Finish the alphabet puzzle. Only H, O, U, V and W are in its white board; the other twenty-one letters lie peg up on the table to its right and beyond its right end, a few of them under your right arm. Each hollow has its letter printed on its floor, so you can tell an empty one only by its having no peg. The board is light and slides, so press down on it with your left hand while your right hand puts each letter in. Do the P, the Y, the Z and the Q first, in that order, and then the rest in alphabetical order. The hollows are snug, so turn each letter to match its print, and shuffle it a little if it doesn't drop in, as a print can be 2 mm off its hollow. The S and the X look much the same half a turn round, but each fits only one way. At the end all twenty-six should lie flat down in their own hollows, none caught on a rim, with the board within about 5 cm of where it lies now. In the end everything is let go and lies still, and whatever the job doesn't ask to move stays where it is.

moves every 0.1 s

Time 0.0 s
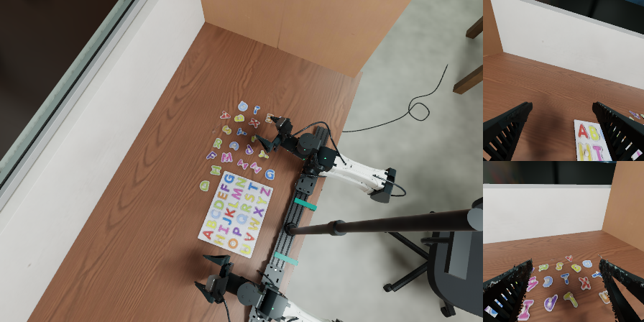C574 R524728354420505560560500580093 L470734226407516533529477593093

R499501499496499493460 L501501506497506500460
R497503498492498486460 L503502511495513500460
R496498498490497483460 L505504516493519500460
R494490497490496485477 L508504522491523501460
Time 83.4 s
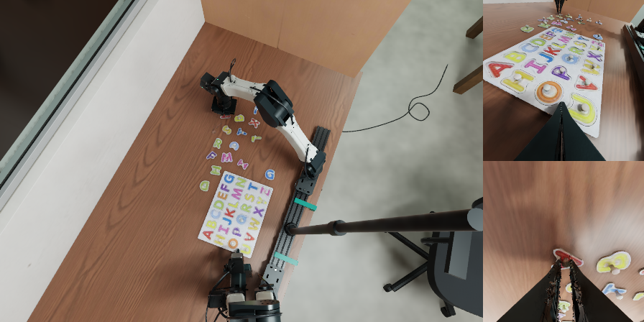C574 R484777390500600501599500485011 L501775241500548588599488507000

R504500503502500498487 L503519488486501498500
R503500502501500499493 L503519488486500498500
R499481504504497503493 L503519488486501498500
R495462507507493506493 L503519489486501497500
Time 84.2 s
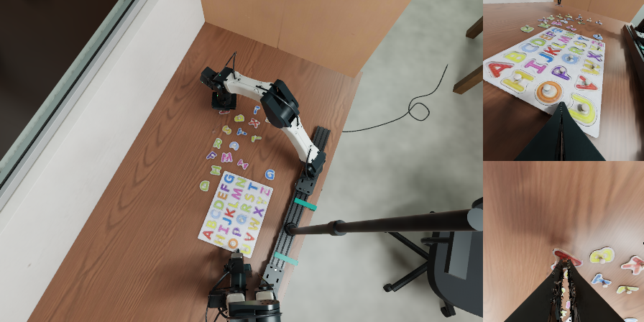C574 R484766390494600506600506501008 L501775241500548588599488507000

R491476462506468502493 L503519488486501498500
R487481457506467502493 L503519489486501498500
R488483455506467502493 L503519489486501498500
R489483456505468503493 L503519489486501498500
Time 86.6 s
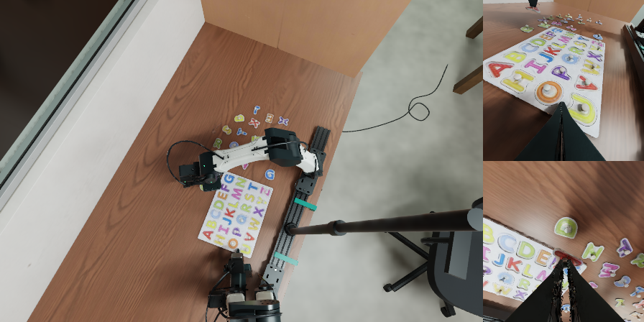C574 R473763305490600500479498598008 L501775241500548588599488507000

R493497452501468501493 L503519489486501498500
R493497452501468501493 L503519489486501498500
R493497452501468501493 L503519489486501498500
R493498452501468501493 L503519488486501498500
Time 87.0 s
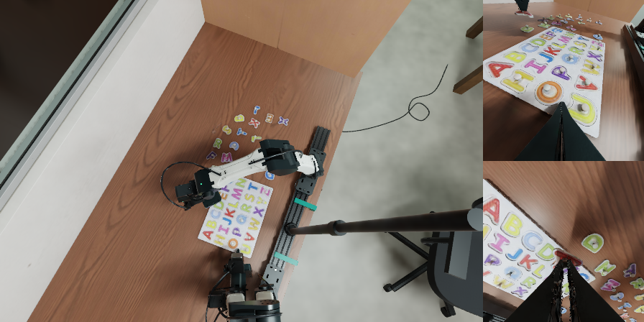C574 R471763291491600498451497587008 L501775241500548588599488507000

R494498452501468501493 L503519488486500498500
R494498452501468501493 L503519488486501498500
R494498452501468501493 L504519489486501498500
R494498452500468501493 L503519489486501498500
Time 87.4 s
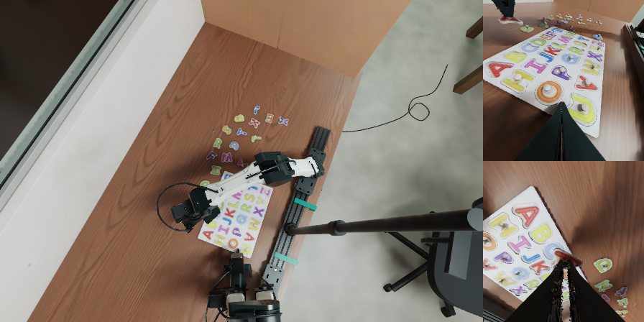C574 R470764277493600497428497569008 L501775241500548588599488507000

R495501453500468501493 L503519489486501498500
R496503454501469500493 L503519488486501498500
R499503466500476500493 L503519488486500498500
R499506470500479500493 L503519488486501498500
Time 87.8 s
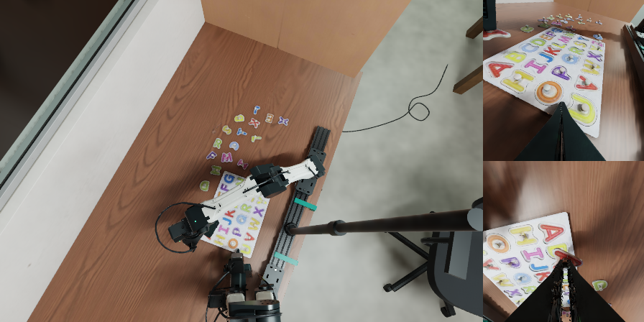C574 R469766265495600497413497549008 L501775241500548588599488507000

R500507475500480499493 L503519489486501498500
R499508474500481499493 L503519489486501498500
R502508476500483499493 L503519488486501498500
R503508481500484499493 L503519488486501498500
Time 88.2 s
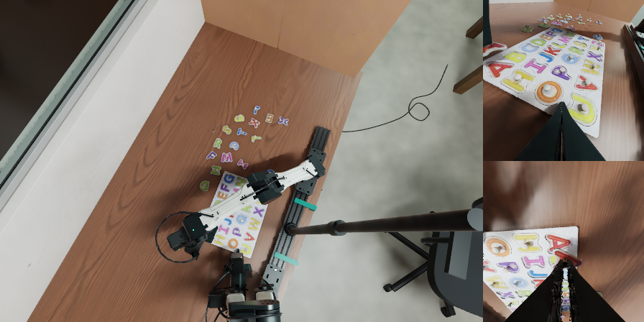C574 R468769260498600498407498536008 L501775241500548588599488507000

R503506486500485499493 L503519489486501498500
R502506489500487499493 L503519489486501498500
R503507490500487499493 L503519488486501498500
R504507490500488499493 L503519488486501498500
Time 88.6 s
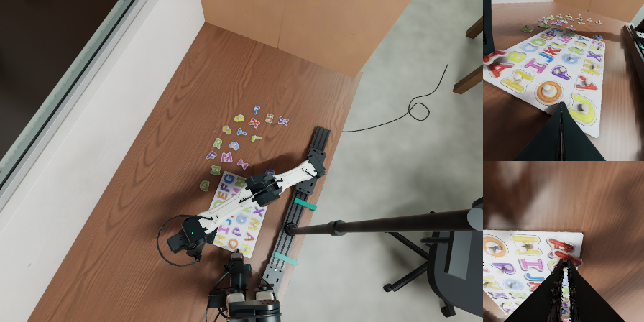C574 R468772259500600499404500528008 L501775241500548588599488507000

R504507490500487498493 L503519488486501498500
R504506489500488499493 L502519489486501498500
R503504490499490499493 L503519489486501498500
R503501490499493500493 L503519488486501498500
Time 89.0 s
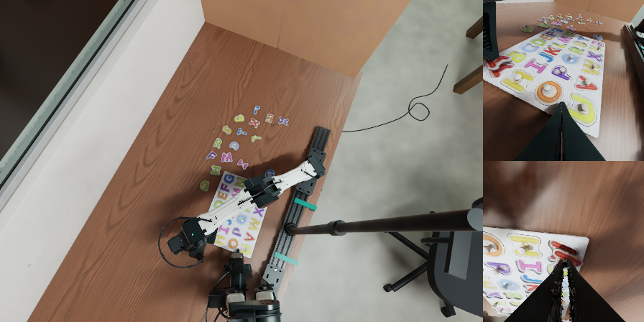C574 R469774258501600500402501521008 L501775241500548588599488507000

R502499491499494500493 L503519488486501498500
R502499491499495500493 L503519489486501498500
R502499491499495500493 L503519489486501498500
R503499491499495500493 L503519488486501498500
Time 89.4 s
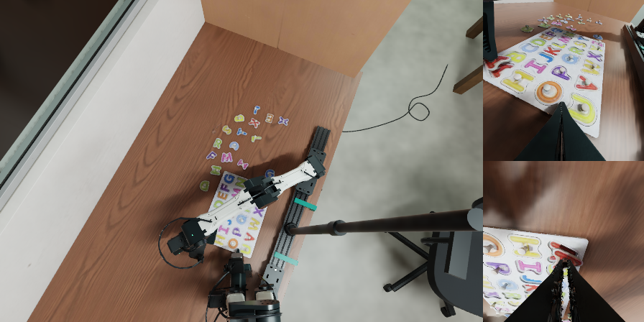C574 R469774257501600500402501519008 L501775241500548588599488507000

R503499493499496500493 L503519488486501498500
R502499495 L503519488486501498500
L503519489486501498500
L503519489486501498500
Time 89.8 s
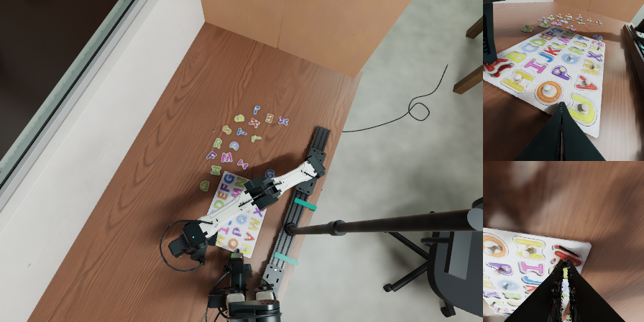C574 R469774256501600500401501516008 L501775241500548588599488507000

L503519489486501498500
R501501499499501499493 L503519488486501498500
R502502498498502498493 L503519488486500498500
R503502498499502498493 L503519488486501498500
R503503498499502498493 L503519489486501498500
R503504499 L503519489486501498500
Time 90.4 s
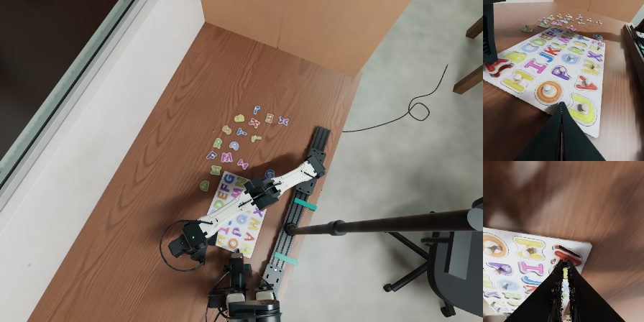C574 R470774256502600500401502516008 L501775241500548588599488507000

R502504498 L503519489486501498500
R504507499499502497493 L503519488486501498500
R505510500500502496493 L503519488486501498500
R504512500500502496493 L503519488486501498500
R504509499500502497493 L503519489486501498500
R503505499499502498493 L503519489486501498500
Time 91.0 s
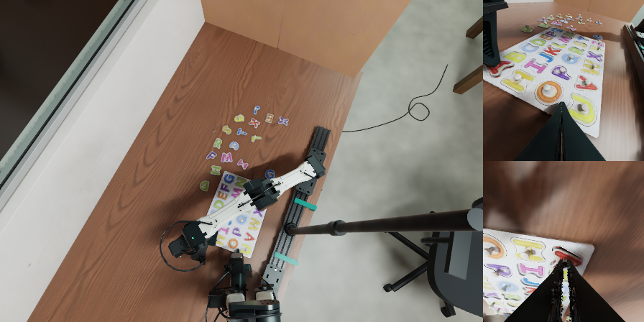C574 R470775256503600501401503516008 L501775241500548588599488507000

R502502499499502499493 L503519488486501498500
R502502499 L503519488486501498500
R503502499 L503519489486501498500
R502502499 L503519489486501498500
R502502499 L503519488486501498500
R502502499 L503519488486501498500
R502502499 L503519488486501498500
R502502499 L503519489486501498500
R503502500 L502519489486501498500
R502502499 L503519489486501498500
R503502500 L503519488486501498500
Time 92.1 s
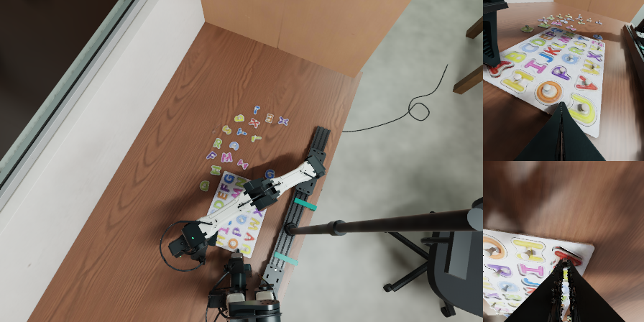C574 R470775256503600501402503517008 L501775241500548588599488507000

R503502500 L503519488486500498500
R504499497498501498493 L503519488486501498500
R506496495496501497493 L503519489486501498500
R507497494496501496493 L503519489486501498500
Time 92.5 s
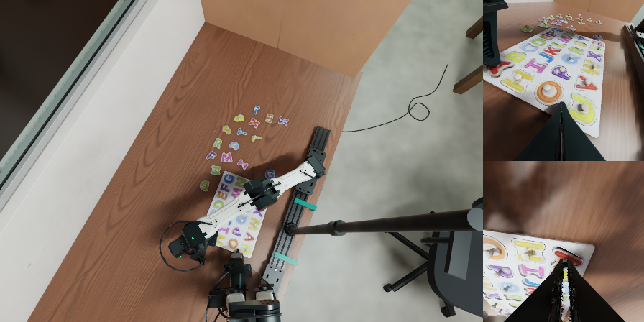C574 R470775256504600500402504518008 L501775241500548588599488507000

R507498494495501496493 L503519489486501498500
R499499497498500500493 L503519488486501498500
R492501499500500504493 L503519488486500498500
R488502501501500506493 L503519488486501498500
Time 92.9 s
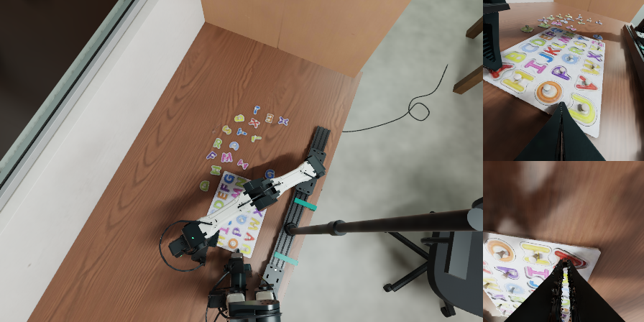C574 R471775254506600496402507518008 L501775241500548588599488507000

R488503500501500505493 L503519489486501498500
R489503499500500505493 L503519489486501498500
R490504501501500504493 L503519488486501498500
R492506503503500503493 L503519488486501498500
R494504505503500503493 L503519489486501498500
R495503506504500502493 L503519489486501498500
R496503506504500502493 L503519488486501498500
R495503506504500502493 L503519488486501498500
R495503506504500503493 L503519488486501498500
R494503505503500503493 L502519489486501498500
R496503506504500502493 L503519489486501498500
R496503505504500502493 L503519489486501498500
R496503505503500502493 L503519488486501498500
R496503505503500502493 L503519488486500498500
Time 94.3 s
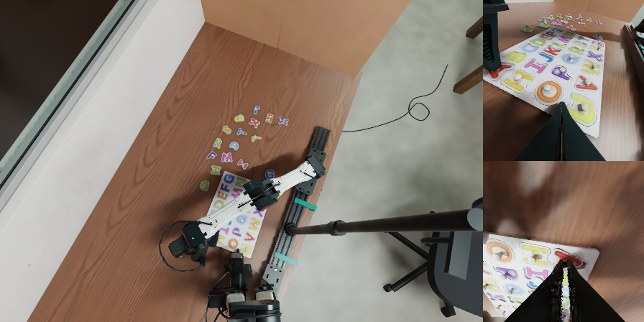C574 R471775254506600497402506519008 L501775241500548588599488507000

R496503505503500502493 L503519488486501498500
R496503505503500502493 L503519489486501498500
R497496501500500502493 L503519489486501498500
R497488498498500502493 L503519489486501498500
R496484498498500503493 L503519488486501498500
R495481497497500504493 L503519488486500498500
R494480501500500505493 L503519488486501498500
R492480504502500506493 L503519489486501498500
R492480504502500506493 L503519489486501498500
R492483502501500506493 L503519489486501498500
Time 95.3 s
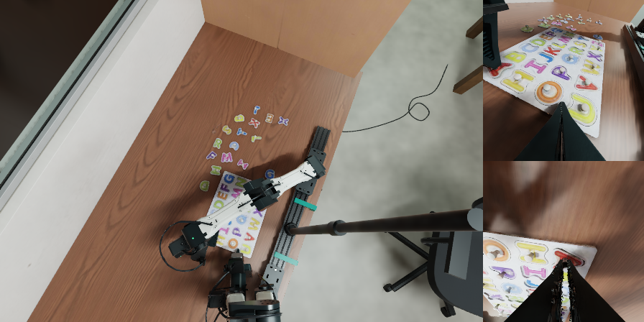C574 R470775255504600499402504519008 L501775241500548588599488507000

R494486500500500504493 L503519488486501498500
R496488500 L503519488486500498500
R496490500500500503493 L503519488486501498500
R498493500 L503519489486501498500
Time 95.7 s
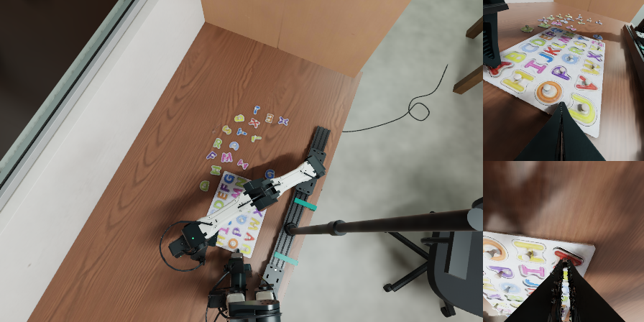C574 R470775256503600501402503519008 L501775241500548588599488507000

R499493499 L503519489486501498500
R499493499 L503519489486501498500
R499492499 L503519488486501498500
R499492499 L503519488486501498500
R499492499 L503519488486501498500
R499492499 L503519489486501498500
R499492499 L503519489486501498500
R499492499 L503519488486501498500
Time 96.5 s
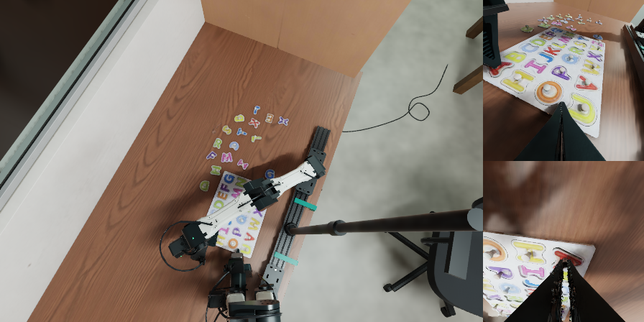C574 R470776256503600501402503519008 L501775241500548588599488507000

R499492499 L503519488486501498500
R499492499 L503519489486501498500
R499493499 L502519489486501498500
R499493499 L503519488486501498500
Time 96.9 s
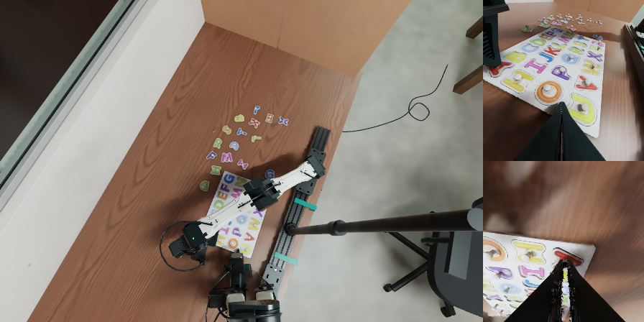C574 R470776256503600501402503519008 L501775241500548588599488507000

R499493499 L503519488486501498500
R499494499 L503519488486501498500
R499496500 L502519489486501498500
L502519489486501498500
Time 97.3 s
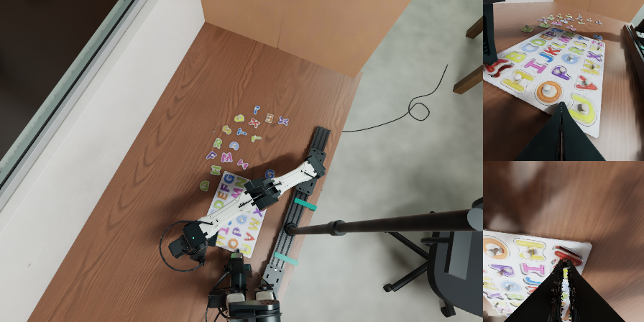C574 R470774256502600500402501519008 L501775241500548588599488507000

L503519489486501498500
L503519488486501498500
R501501499499500499493 L503519488486501498500
R501502499 L503519488486501498500
R501503499 L502519489486501498500
R502504500500500498493 L502519489486501498500
R503507501 L503519488486501498500
R502510501501500498493 L503519488486501498500
R503512501501500497493 L503519489486501498500
R503513502501500497493 L502519489486501498500
R501510501 L503519488486501498500
R501507501501500498493 L503519488486501498500
R500507500 L503519488486501498500
R500508500 L503519489486501498500
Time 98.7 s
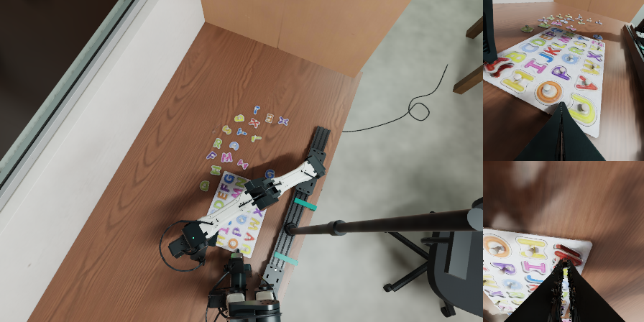C574 R470773256502600500402502519008 L501775241500548588599488507000

R500510500 L503519489486501498500
R501511500 L503519489486501498500
R501511500 L503519488486501498500
R501511500 L503519488486501498500
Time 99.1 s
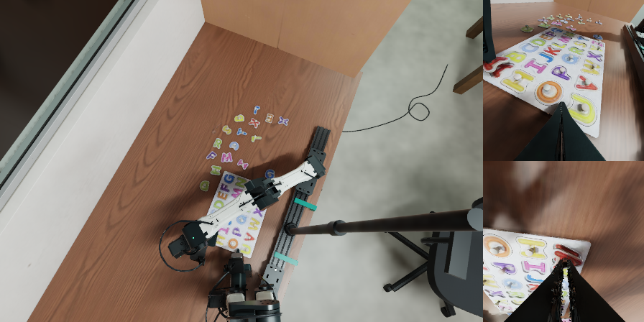C574 R470773256501600500402501519008 L501775241500548588599488507000

R501511501 L503519488486501498500
R502512501 L502519489486501498500
R502511501 L502519489486501498500
R501506501 L503519489486501498500
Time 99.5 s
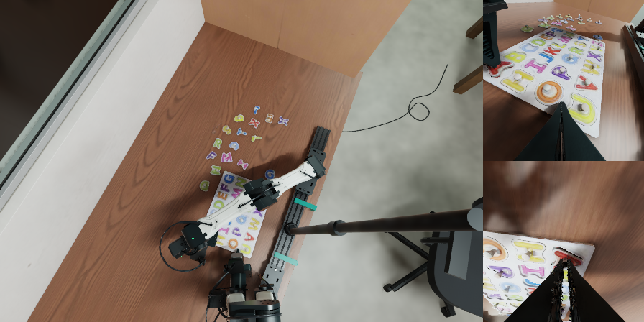C574 R470775256503600501402503519008 L501775241500548588599488507000

L503519488486501498500
L503519488486500498500
L503519488486501498500
R500500498498501500493 L503519489486501498500
R501501496497501499493 L503519489486501498500
R501501495497501499493 L503519488486501498500
R500502493496501499493 L503519488486501498500
R500504492495501499493 L503519489486501498500
R500505491495501498493 L503519489486501498500
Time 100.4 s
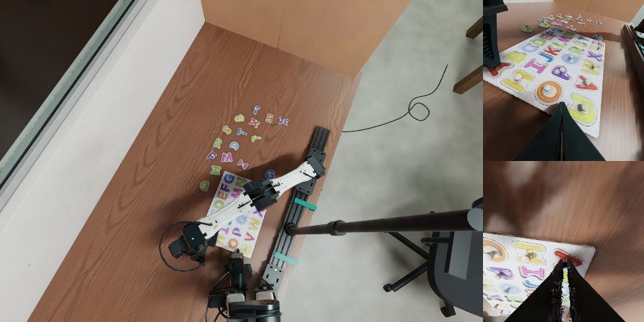C574 R470776256504600501402503519008 L501775241500548588599488507000

R501506495497501498493 L503519488486501498500
R501508497498501498493 L503519488486501498500
R501508498 L503519488486501498500
R502504499500501499493 L503519489486501498500
R502501501 L503519489486501498500
R502501501 L503519489486501498500
L503519488486501498500
L503519488486501498500
R501501501 L503519488486501498500
R502501501 L503519489486501498500
L502519489486501498500
L503519488486501498500
R502501501 L503519488486501498500
R502501501 L503519489486501498500
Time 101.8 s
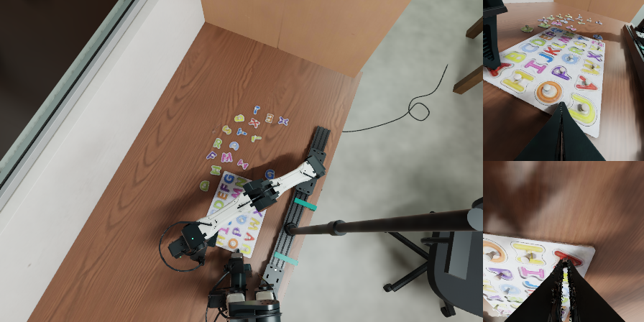C574 R470776256504600501402504519008 L501775241500548588599488507000

R500500500500500500518 L502519489486501498500
R499499500500500500518 L503519488486501498500
R495480498497503504513 L503519488486501498500
R490460495495507509500 L503519488486501498500
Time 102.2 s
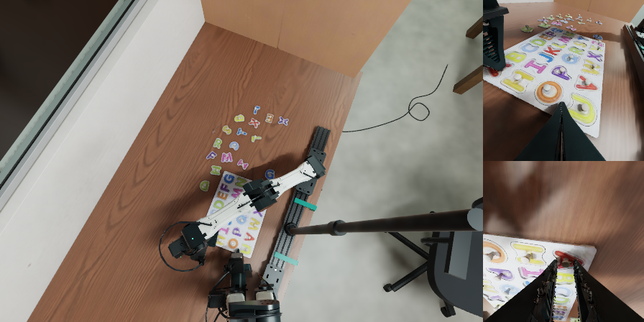C574 R470776256504600501402504521024 L501775241500548588599488507000

R490445497493511511513 L502519489486501498500
R486428497490514515513 L503519489486501498500
R489433506491516514506 L503519489486501498500
R495448515493517511500 L503519488486501498500
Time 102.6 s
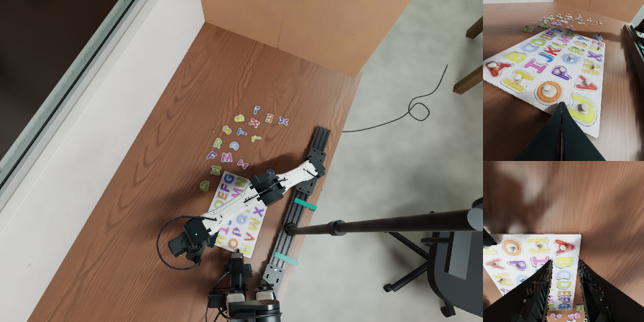C574 R469763256494600495406496533037 L501775241500548588599488507000

R500468530496517506500 L503519488486501498500
R503479540498516504500 L503519488486501498500
R502480539498513504500 L502519489486501498500
R502478539498512505500 L502519489486501498500
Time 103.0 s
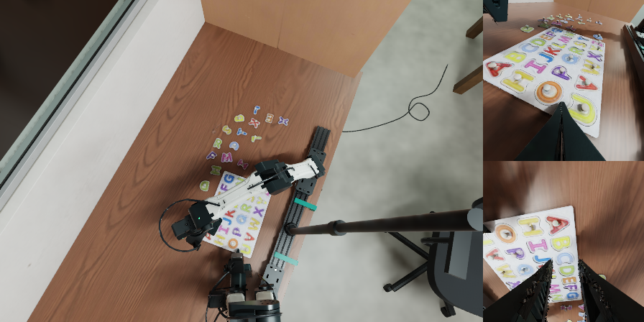C574 R472761268494600496412497548037 L501775241500548588599488507000

R501476538498511506500 L503519488486501498500
R502478541498511506500 L503519488486501498500
R501480542498511507500 L503519488486501498500
R502483543499511506500 L502519489486501498500
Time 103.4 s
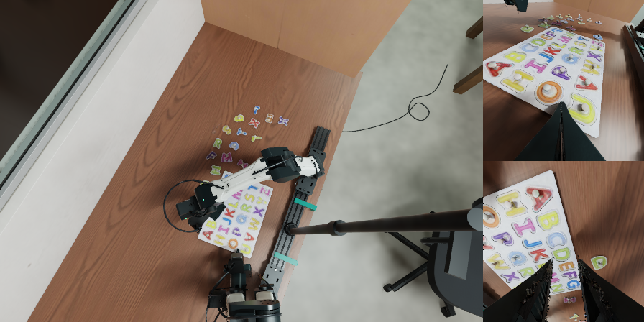C574 R475760282493600496419496558037 L501775241500548588599488507000

R503484542499510506500 L503519489486501498500
R503485543500510506500 L503519489486501498500
R503485543500510506500 L503519488486501498500
R502485544500510506500 L503519488486501498500
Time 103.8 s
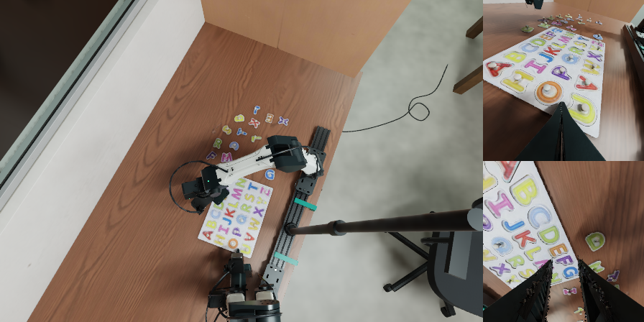C574 R478761296492600497427496568037 L501775241500548588599488507000

R499484529500506506500 L503519488486501498500
R499485530501506506500 L502519489486501498500
R500486533501507506500 L502519489486501498500
R502487542501509506500 L503519488486501498500
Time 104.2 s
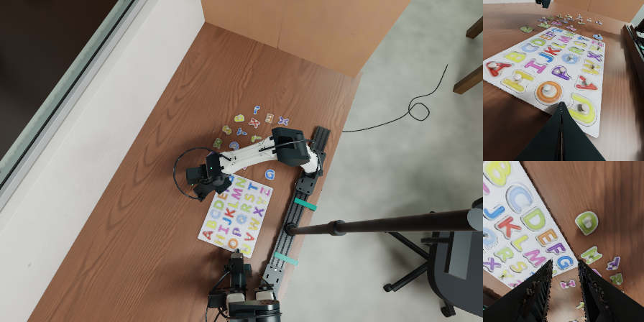C574 R480761307492600498434496575037 L501775241500548588599488507000

R498486532501506506500 L503519488486501498500
R499486532502505506500 L503519489486501498500
R501487535502505506500 L503519489486501498500
R503488542503507506500 L503519488486501498500
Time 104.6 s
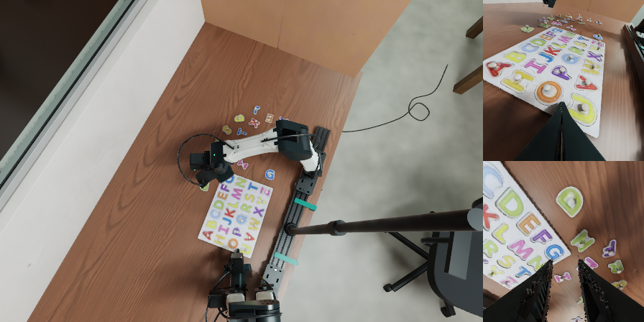C574 R483762318492600499442496581037 L501775241500548588599488507000

R500486533503504506500 L503519488486501498500
R500487532503504505500 L503519489486501498500
R501488536503504505500 L503519489486501498500
R503489545503506505500 L503519488486501498500
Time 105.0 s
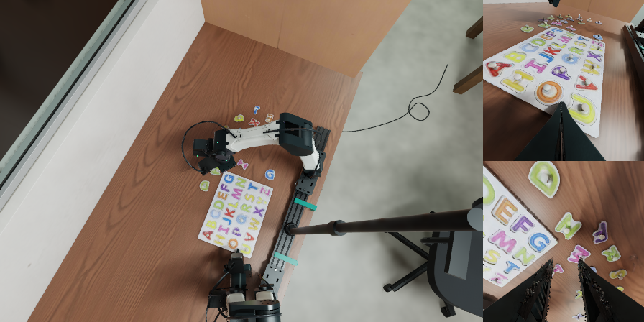C574 R485763328492600500450496586037 L501775241500548588599488507000

R501488534503504505500 L503519488486501498500
R501487533503503505500 L503519488486501498500
R502488537504504505500 L503519489486501498500
R504488545504506504500 L502519489486501498500
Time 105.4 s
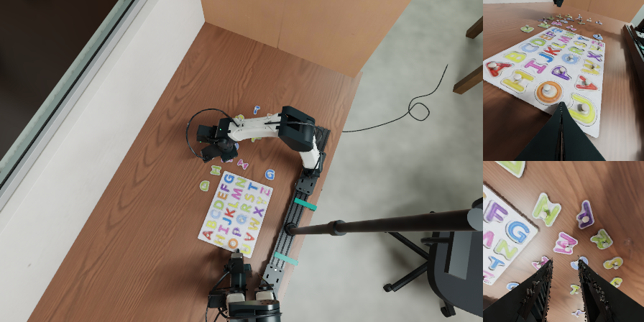C574 R488763339492600501457496590037 L501775241500548588599488507000

R502488534504504504500 L503519489486501498500
R502488534504503504500 L503519488486501498500
R504489537504504503500 L503519488486500498500
R506491546504506503500 L503519488486501498500
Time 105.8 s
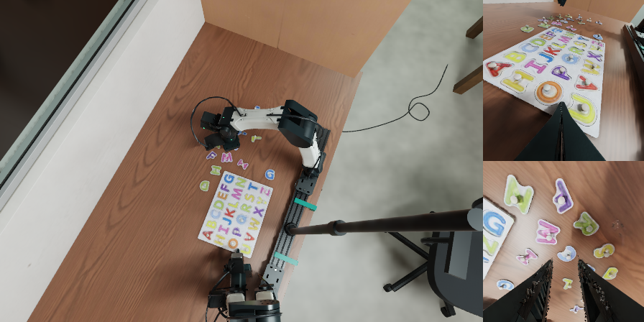C574 R491763350493600502466496594037 L501775241500548588599488507000

R502490535504504503500 L503519489486501498500
R501493534504503503500 L503519489486501498500
R501495538503504502500 L503519489486501498500
R503497547503506502500 L503519488486501498500
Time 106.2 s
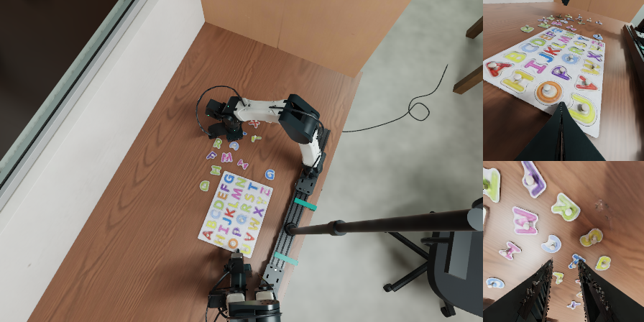C574 R494764360493600503474495596037 L501775241500548588599488507000

R500497538503504502500 L503519488486501498500
R500497536503504502500 L503519488486501498500
R499497540504505502500 L503519489486501498500
R500497545504506502500 L503519489486501498500
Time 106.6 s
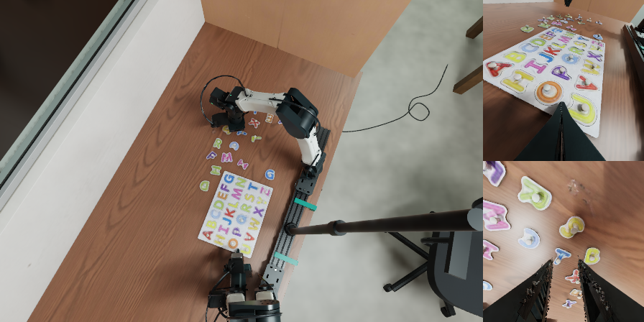C574 R497766371494600503483496598037 L501775241500548588599488507000

R502503545503508502500 L503519489486501498500
R501506540503508502500 L503519488486501498500
R500506534503507502500 L503519488486501498500
R499507525502507500500 L503519488486501498500
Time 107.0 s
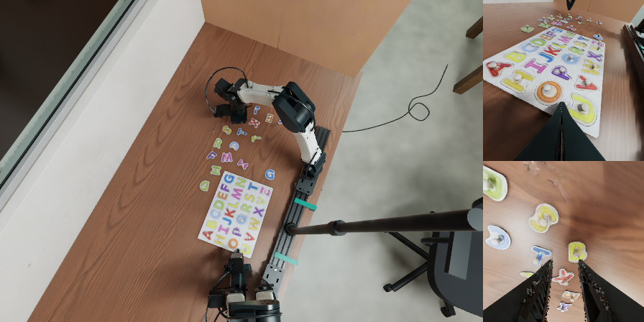C574 R500770381496600503493497600037 L501775241500548588599488507000

R497507519501507500500 L503519489486501498500
R497508516501507500500 L502519489486501498500
R497507514501507500500 L503519489486501498500
R496503514501506500500 L503519488486501498500
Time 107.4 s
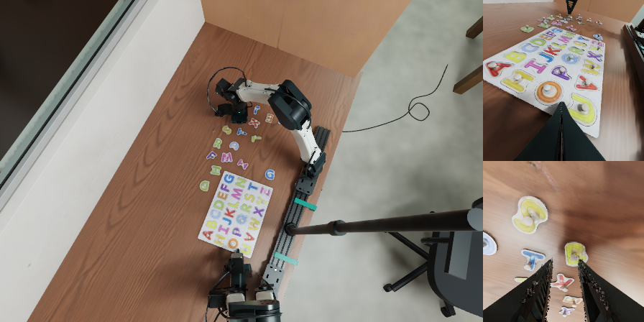C574 R501775382499600501499499600037 L501775241500548588599488507000

R494501513502504501500 L503519488486500498500
R495501511502502501500 L503519488486501498500
R496501509501501500500 L503519489486501498500
R496503508 L503519489486501498500
